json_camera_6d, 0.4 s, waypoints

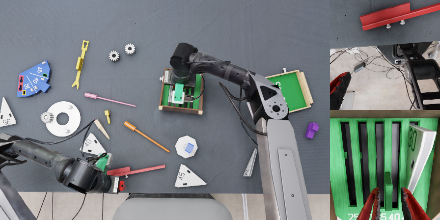R 53 -90 946, -1 28 96, -99 -11 2, 20. L -183 245 818, 8 36 93, 99 5 -11, 98. Camera 995, -1 -11 -99
{"right": {"position": [0.053, -0.090, 0.946], "rotation": [-0.110, 0.954, -0.279, -0.994, -0.108, 0.022], "gripper": 0.020}, "left": {"position": [-0.183, 0.245, 0.818], "rotation": [0.085, -0.931, 0.355, 0.993, 0.050, -0.106], "gripper": 0.098}}

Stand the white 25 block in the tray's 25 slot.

{"right": {"position": [0.054, -0.098, 0.926], "rotation": [-0.117, 0.952, -0.281, -0.993, -0.113, 0.029], "gripper": 0.021}, "left": {"position": [-0.183, 0.245, 0.818], "rotation": [0.085, -0.931, 0.355, 0.993, 0.050, -0.106], "gripper": 0.098}}
